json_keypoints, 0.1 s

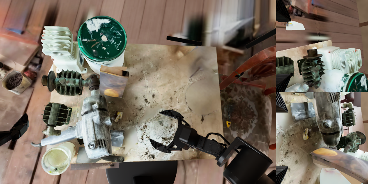R 273 51 145, 32 70 -65, 91 -41 0, 105. L 330 535 255, 65 -14 -74, -21 -98 0, 105. Camera 288 199 859, 17 -12 -98, -1 -99 12
{"right": {"points": [235.4, -32.5, 222.0, 216.4, 76.9, 144.6, 330.3, 25.0, 144.5]}, "left": {"points": [251.4, 552.0, 344.2, 316.4, 473.7, 254.9, 342.8, 596.1, 254.6]}}

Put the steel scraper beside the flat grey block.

{"right": {"points": [236.8, -34.5, 225.8, 218.6, 75.0, 148.5, 331.9, 22.4, 148.3]}}
